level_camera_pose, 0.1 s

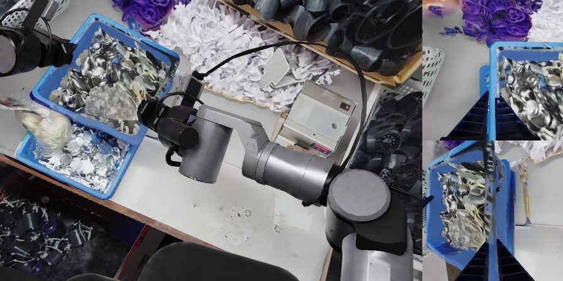R -131 984 330, -42 77 48, 74 60 -31, 14. L -314 987 505, 37 76 53, 87 -8 -49, 12. Camera 1140, 0 96 27, 100 0 0
R467746332458577548574560469014 L422747376537576553587492451012

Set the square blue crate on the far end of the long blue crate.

R466747334458576549574560470000 L421747376538576553587490451000
